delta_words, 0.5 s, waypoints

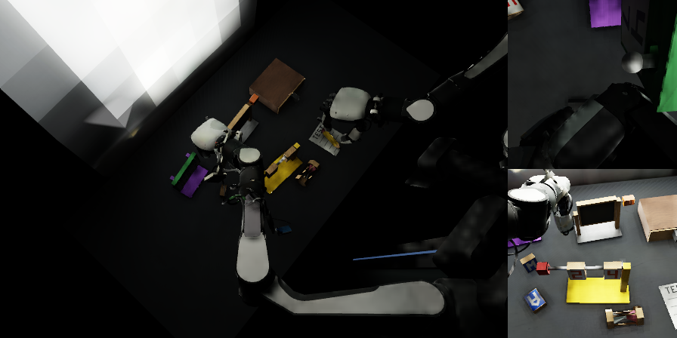R 230 889 371, -44 71 -55, -77 1 64, 33, tips -48 -101 66, -48 -43 71, -30 -74 2, -42 -74 -12, -52 -71 -29. L -99 952 357, 15 97 21, -81 0 59, 29, tips 11 -97 78, 11 -41 79, 18 -73 14, 36 -72 6, 55 -70 -2. Camera 1011, 0 96 29, 100 0 0

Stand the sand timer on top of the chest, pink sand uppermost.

R down 26 near 10 tipaway 0 open 20t500496501i500504501 L up 19 near 2 tipaway 0 open 9
